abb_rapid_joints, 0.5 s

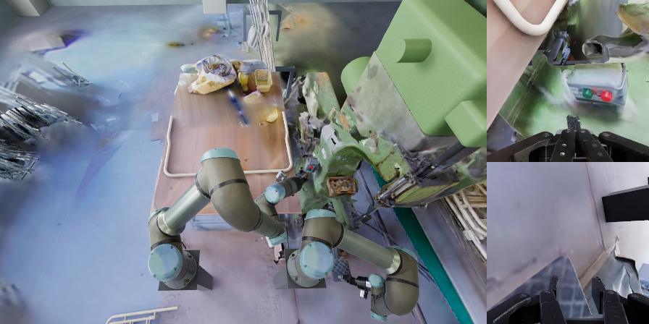R joints -20 21 55 -122 -89 -87, 8 -673 -578, 26 65 -71, 27 66 70, 40. L joints 16 -49 115 -210 -72 78, 409 -337 110, 52 -66 -55, 34 -43 84, 0. Camera -132 -12 1122, 54 0 -84, -1 -100 -1
T_ROB_R: MoveAbsJ [-19.9,21.0,55.3,-122.1,-88.6,-87.4], vmax, fine, tool0;
T_ROB_R: g_MoveTo 40.3;
T_ROB_L: MoveAbsJ [16.5,-49.0,114.6,-210.3,-72.5,78.2], vmax, fine, tool0;
T_ROB_L: g_MoveTo 0.0;

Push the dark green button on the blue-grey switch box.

T_ROB_R: g_MoveTo 40.0;
T_ROB_L: MoveAbsJ [19.7,-43.9,105.5,-206.9,-75.1,80.1], vmax, fine, tool0;
T_ROB_L: g_MoveTo 0.3;
